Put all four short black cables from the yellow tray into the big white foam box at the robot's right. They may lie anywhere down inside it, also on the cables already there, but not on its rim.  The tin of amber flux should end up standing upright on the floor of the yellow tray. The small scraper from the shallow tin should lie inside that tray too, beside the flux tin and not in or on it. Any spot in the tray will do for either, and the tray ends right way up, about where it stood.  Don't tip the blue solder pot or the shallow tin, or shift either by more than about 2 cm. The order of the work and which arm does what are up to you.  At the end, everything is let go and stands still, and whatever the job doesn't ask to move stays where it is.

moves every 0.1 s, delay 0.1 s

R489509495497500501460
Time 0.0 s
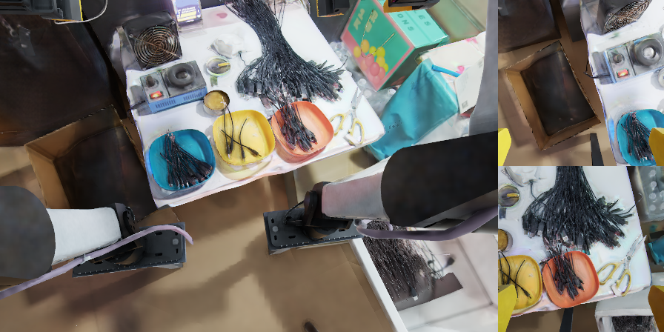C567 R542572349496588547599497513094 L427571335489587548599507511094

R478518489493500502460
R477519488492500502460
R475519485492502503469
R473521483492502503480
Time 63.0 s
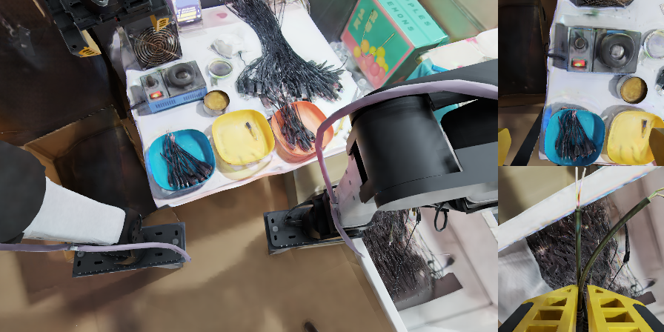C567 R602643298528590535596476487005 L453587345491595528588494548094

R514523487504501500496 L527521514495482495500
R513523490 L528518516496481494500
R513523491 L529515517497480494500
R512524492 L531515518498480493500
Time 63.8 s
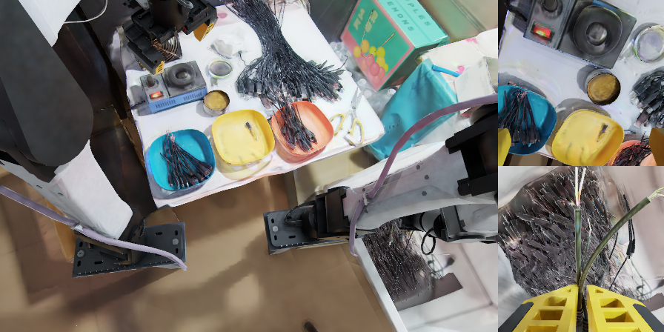C567 R610664290528589536596476484005 L471602353495599513567494574094

R508526497 L533529514494477490500
R508515499 L523520509496482493500
R509514499 L520523507498488495500
R514515499501500497496 L520528508500493497500
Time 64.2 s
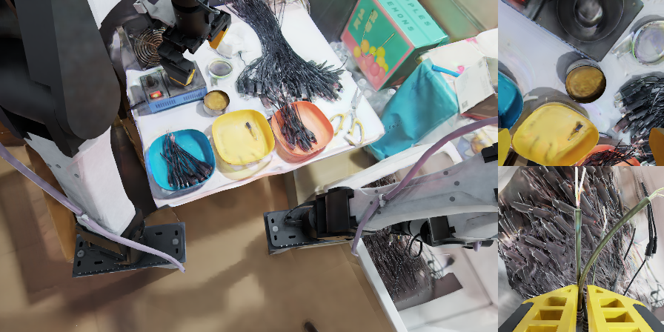C567 R610674289527589537596477484005 L480610358501600508549492587094

R512514499 L516531503498496499500
R513514498 L511540496494498501500
R516513498501500497496 L507539495495498501500
R516513497501500497496 L506536496496499501500
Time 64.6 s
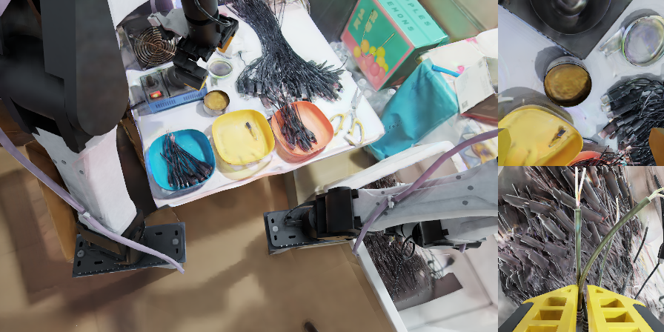C567 R610681289526589537596478485005 L484619360503599510547490588094

R514507498501500497496 L505527494496499501500
R514505498501500497496 L504524494497500501500
R516504498501500496496 L503523495
R515505498501501497496 L503523494497500501500
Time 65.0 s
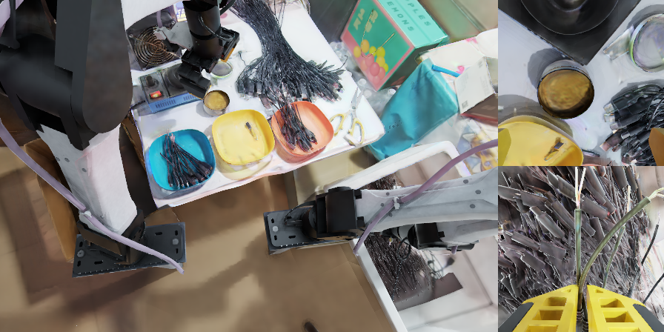C567 R610685289526589537596478485005 L484624360503600509547490588094

R513504498502501497496 L503521494496500501500
R513503498502501497496 L503520494496500501500
R514502498502501497496 L503520494497500501500
R514502499501500497496 L503520494497500501500
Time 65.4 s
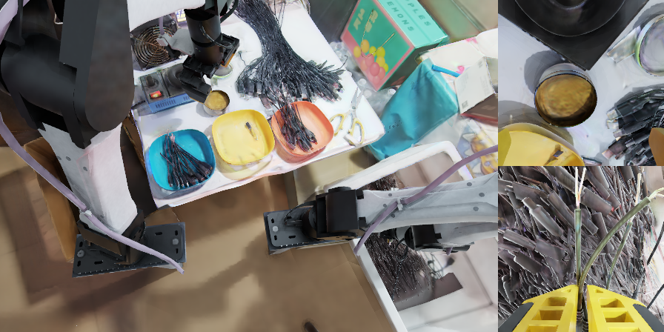C567 R610688289526589537596478485005 L485628360503600509547490588094

R514502499501500497496 L503519493497500501500
R514501499501500497496 L502517494497500501500
R513499499501500497496 L502514494496500501500
R513497499501500497496 L502512494496500501500
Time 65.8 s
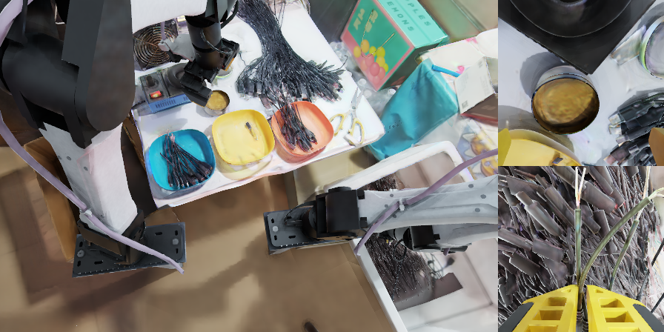C567 R611690289526589537596478485005 L485631360503599510547490588094

R513496499501500497496 L502511494497500501500
R513496499501501497496 L502509495497500501500
R513496499501501497496 L502509495497500501500
R510497499 L502508495
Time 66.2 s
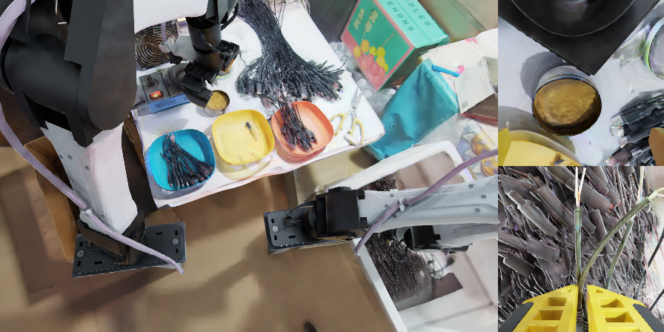C567 R612689289527589537596477485005 L485632359503600508547491588094

R506497499 L501506496
R503498500 L500503498
R501499500
R501499500
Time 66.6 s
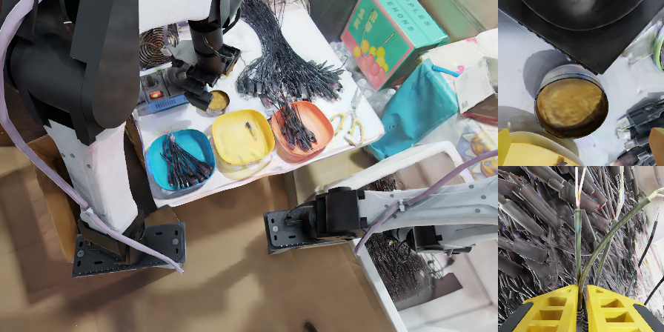C567 R614689289529588537596476485005 L485633358502600507547493588094

hold
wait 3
R501499500500500500524
R501499500500500500524
R501499500500500500517
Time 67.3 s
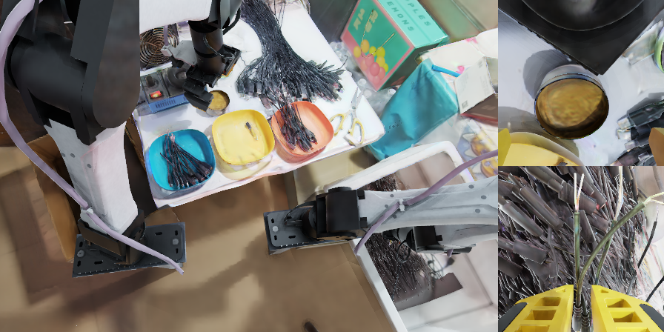C567 R614689289529588537596475485019 L485634358502600506547493588094

hold
hold
hold
R500489501
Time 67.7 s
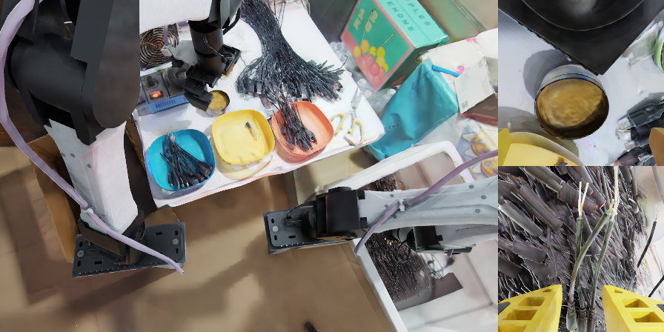C567 R614689289528588537596476485028 L485634358502600506547493588094

R499479501
R501469502
R499467503
R494469503 L502505501499500501500
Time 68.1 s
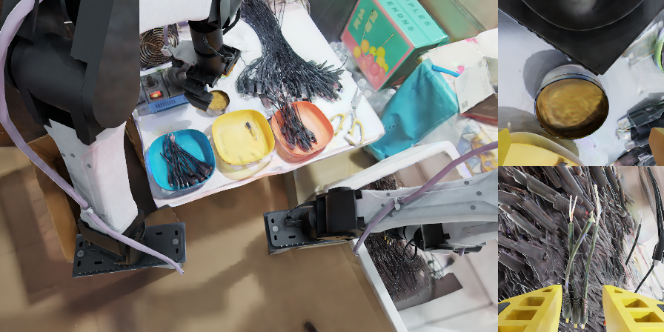C567 R614682288529588537596476484028 L485634358502600506547493588094

R492471503 L503509502497500502500
R491471504 L503513502496500502500
R492472505 L504511503497500502500
R491472505 L504506505499499501500
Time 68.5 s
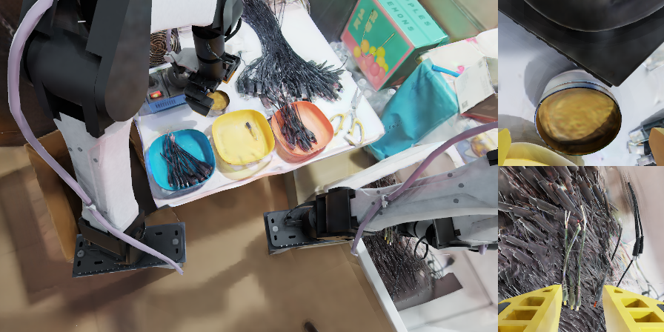C567 R613672289529588537596475484028 L485639357500600501547499588094

R491472506 L504503506499499501500
R492482506 L503499506
R493485506 L503498506
R489488506 L503497505501500500500
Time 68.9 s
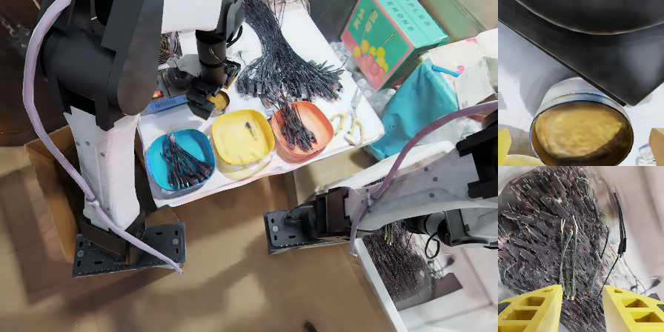C567 R613663289530588537595474483028 L485643357498600497547503588094

R490485506 L502498505
R494489505 L502498505
R494492505 L502497505
R493494505 L502497504501500500500
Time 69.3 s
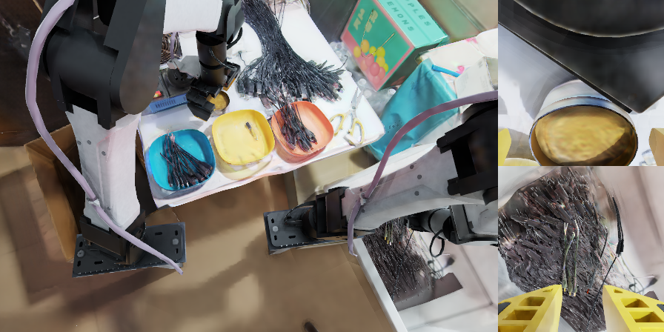C567 R611658289530588537595475483028 L485644356498600496546504588094

R494493505 L502498503
R496492505 L502499504
R496492505 L502499504500500500500
R497492505 L502499503
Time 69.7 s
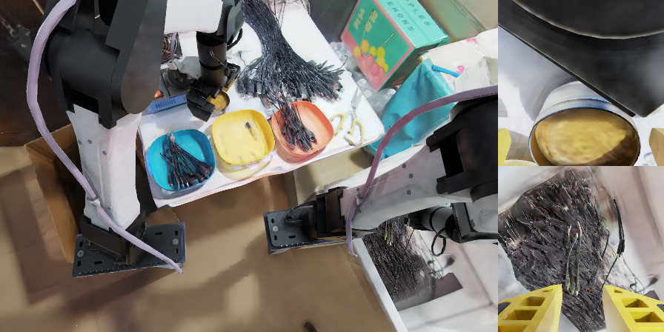C567 R610655290529588538596476483028 L485645356498600496546505588094

R498493504 L502498504
R500496504 L503495505
R500498504 L503494505
R500499504 L503494506
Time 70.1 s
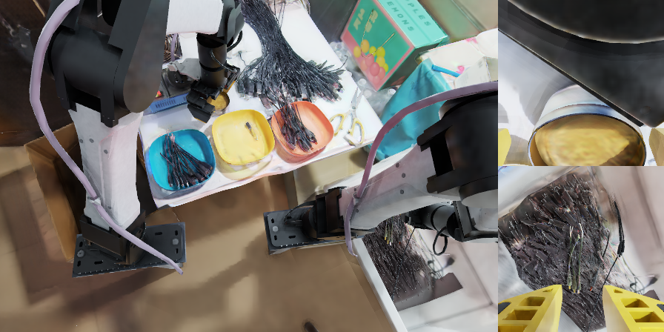C567 R609654290529588538596476483028 L485645356497600495546506588094

R500499503 L503494506
R500499503 L503495505
R500499502 L502496503
L501498501
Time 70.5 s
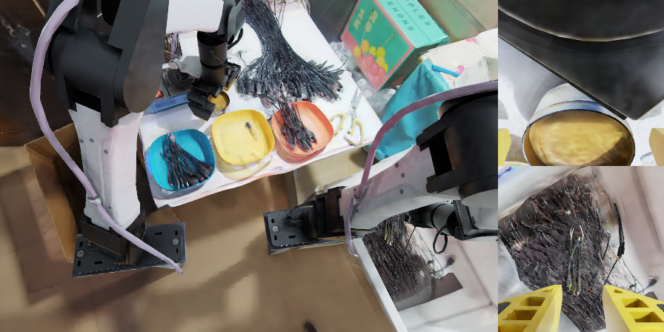C567 R610654291529588538596476484028 L485645357498600496546504588094

L501498501
hold
hold
hold
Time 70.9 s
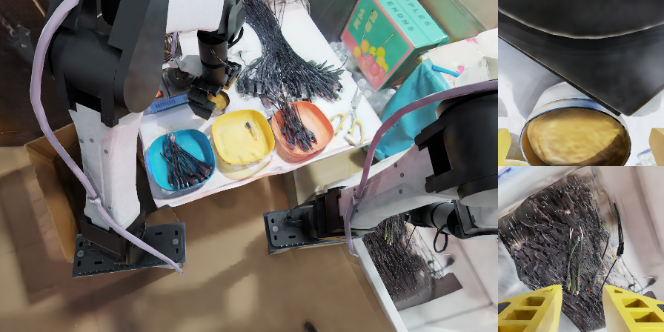C567 R610654291529588537596475484028 L486644357498600496546504588094

hold
L500500500500500501462
L500500500500500501462
L500500500500500500482
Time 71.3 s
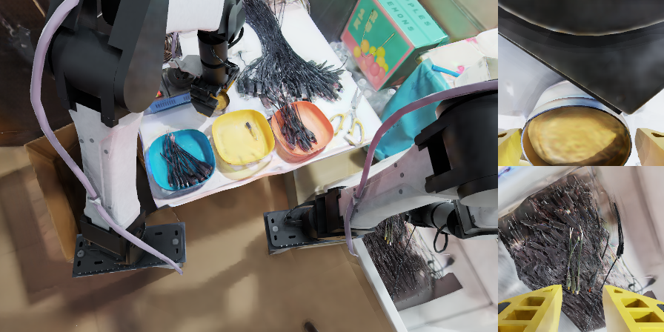C567 R610654291529588537596475484028 L486644357498600496546504588070

L499500501500500500490
L499500501500500500490
L499500501500500500490
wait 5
L500495501502500500490
L501490502503500499490
L504479503506500498490
L507469504509500497490
L511454505513500495490
L515441504517500494490
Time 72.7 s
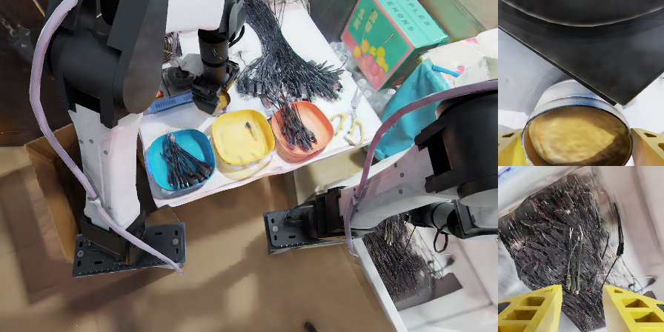C567 R610654291529588537596475484028 L487641358499600500547501588066

L514443495512500496490
L511452487505500498490
L511469476500499501490
L515480469500499501490
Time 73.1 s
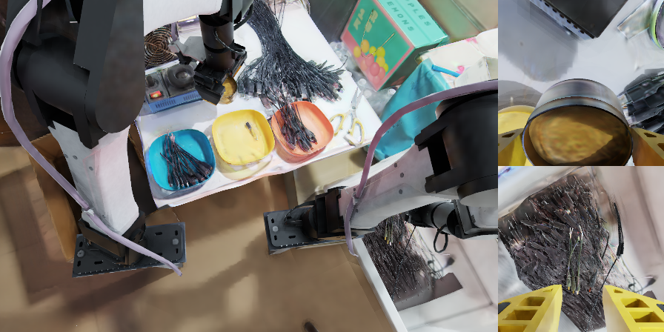C567 R610654291529588537596475484028 L490628355502600504547496588066

L515483467500499501490
L513488462499498501490
L510495458497498502490
L509499458496498503490
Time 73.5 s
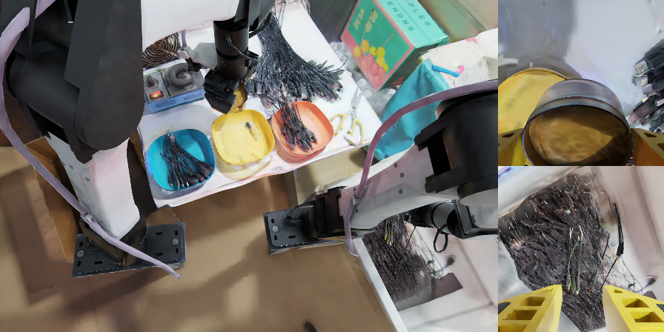C567 R610654291529588537596475484028 L496625345500600501548499587066

L508509462497498502490
L506517467498497502490
L502514477499497501490
L501515486
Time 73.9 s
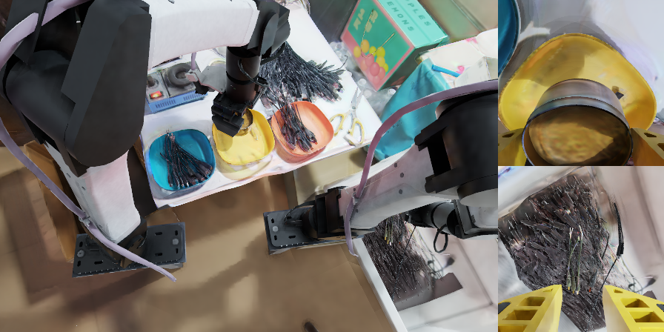C567 R610654291529588537596475484028 L499630334496600495548507587066

L500517493502498499490
L498520492
L497513492
L497512492
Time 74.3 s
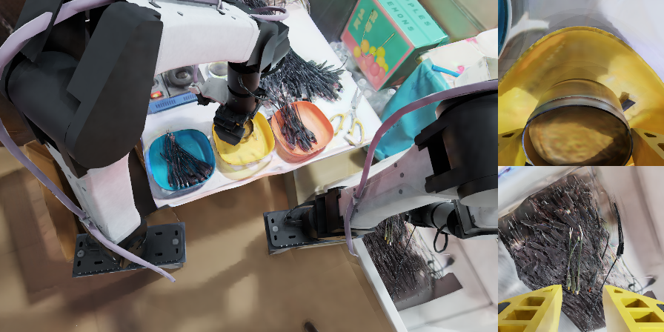C567 R610654291529588537596475484028 L500636333497600496547505588066

L498513494
L498515493
L497515492
L497516492
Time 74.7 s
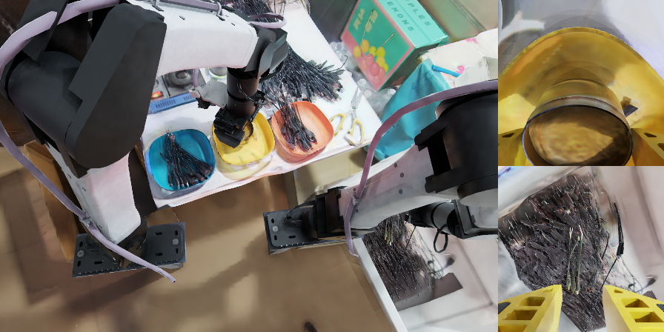C567 R610654291529588537596475484028 L500638333498600497547503588066

L497516492
L497516492
L497514492
L496511492
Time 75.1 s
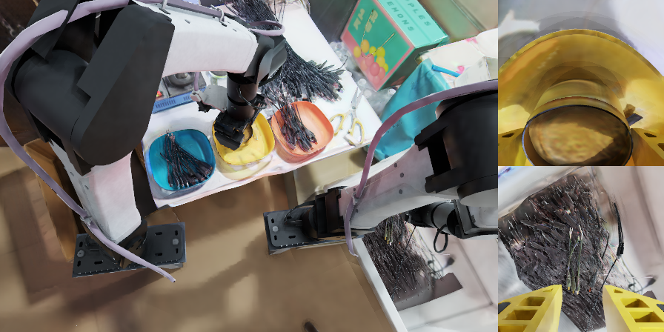C567 R610654291529588537596475484028 L500641333498600497547503588066

L497509492
L497508492
L497507492
L497507492
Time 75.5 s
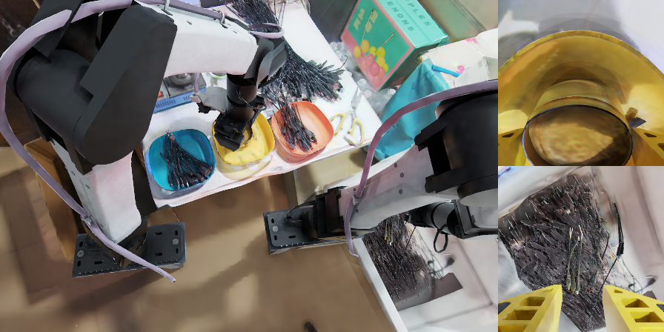C567 R610654291529588537596475484028 L500642333498600497547504588066

L497507492
L498505494
L499502497
hold
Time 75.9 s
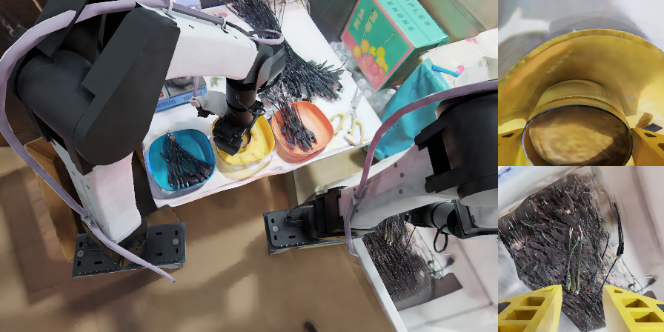C567 R610654291529588537596475484028 L499643331496600496547505588066

hold
hold
L499500500500500500517
L499500500500500500517
L500499500500500500512
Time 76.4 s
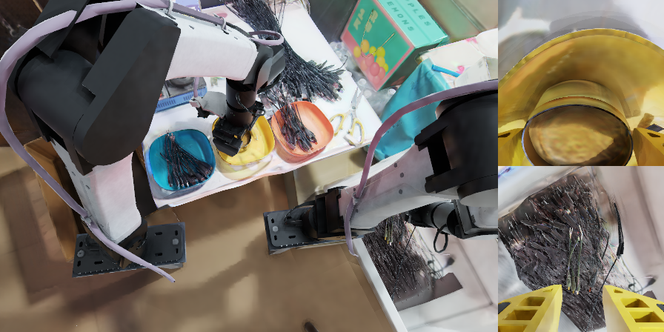C567 R610654291529588537596475484028 L499644331496600496547506588076

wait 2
L500498501
L501486502
L502473503
L504459505
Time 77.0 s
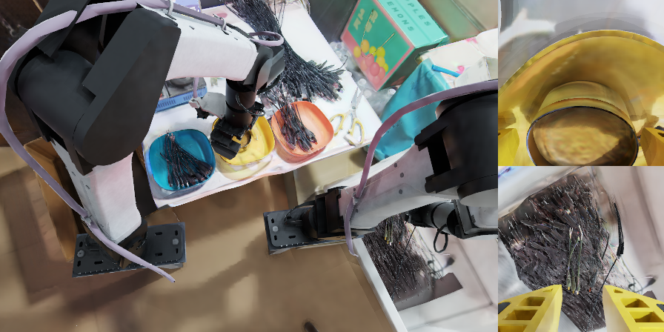C567 R610654291529588537596475484028 L498643330495600494546508588082

L507450510504500496500
L507446509505500496500
L506446508505500496500
L505448507505500496500
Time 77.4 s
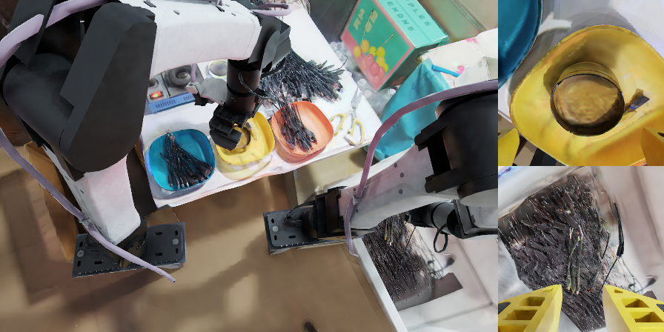C567 R610654291529588537596475484028 L498631330494600492546510588082

L504448506505500496500
L504462506504500497500
L504475506504500497500
L502487504503500498500
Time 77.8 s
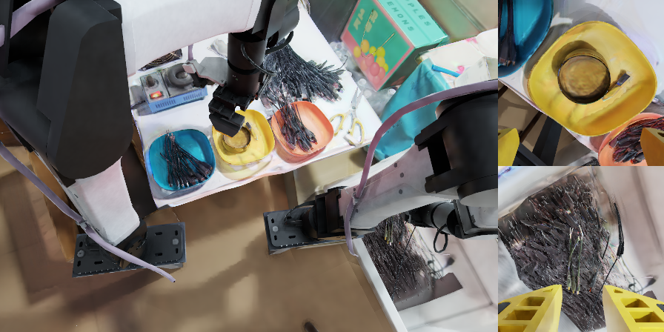C567 R610654291529588537596475484028 L499619331495600494546507588082

L501490503503500498500
L501490503503500498500
L501490503502500498500
L501490503502500498500
L501492502
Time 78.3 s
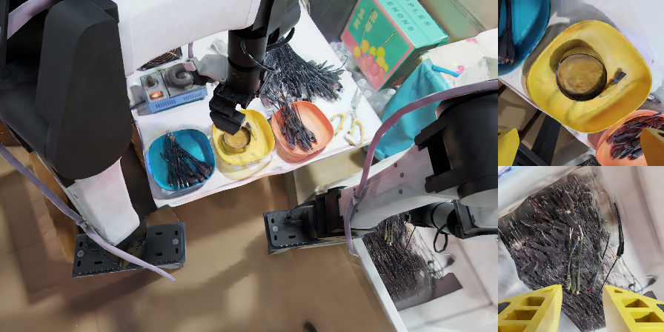C567 R610654291529588537596475484028 L499618331496600495546506588082

L500495501
L499498501
hold
hold
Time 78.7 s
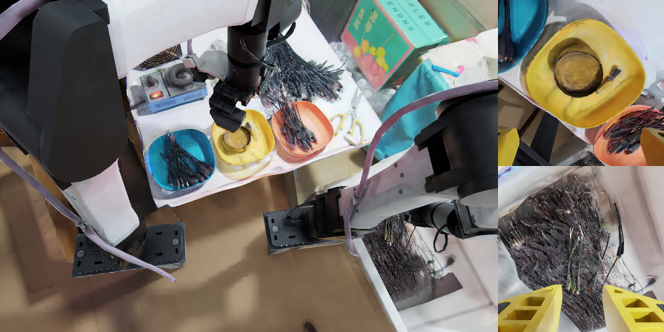C567 R610654291529588537596475484028 L500616331497600496547504588082

hold
hold
hold
hold
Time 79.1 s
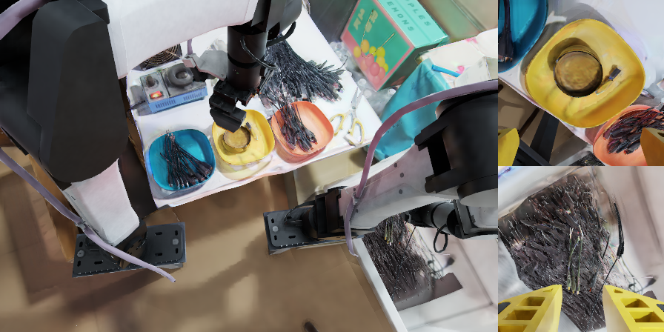C567 R610654291529588537596475484028 L500616331497600496547504588082

hold
hold
hold
hold
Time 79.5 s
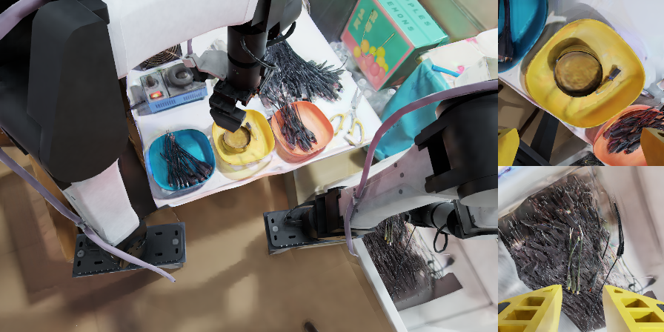C567 R610654291529588537596475484028 L500616331497600496547504588082

hold
hold
hold
hold
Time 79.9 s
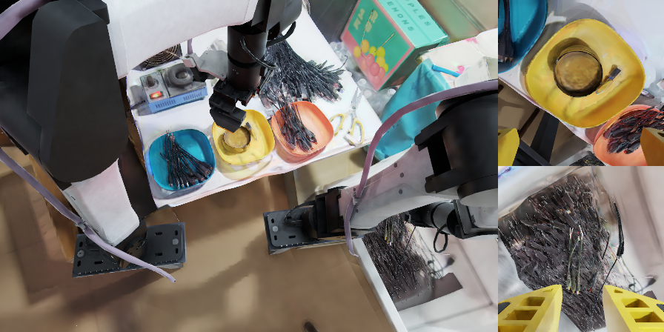C567 R610654291529588537596475484028 L500616331497600497547504588082

done
